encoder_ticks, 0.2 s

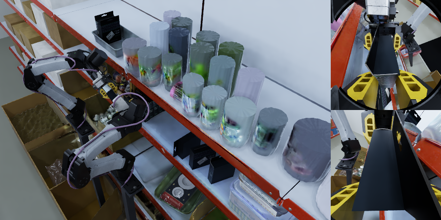R joints 10 29 33 -33 -59 -57, 141 -64 242, 30 92 -25, 85 -14 50, 67. L joints -35 48 59 -54 37 61, 126 21 276, 13 -83 -55, -89 15 -43, 31. Camera -344 -961 1118, 47 58 -67, 77 -63 0
2164,2373,2421,1667,1382,1400,67,1654,2594,2718,1432,2474,2742,31

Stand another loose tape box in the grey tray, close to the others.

2166,2373,2413,1648,1384,1400,68,1658,2594,2726,1439,2483,2748,0
